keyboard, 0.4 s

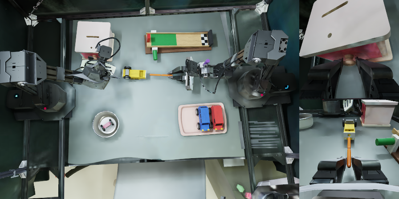R 96 993 296, -94 34 4, 4 -1 100, 7. L -262 973 373, -32 62 72, 87 49 -3, 23. Camera 1029, 0 98 18, 100 0 0

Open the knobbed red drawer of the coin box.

R> x7 L> a2 r1 s34 x23
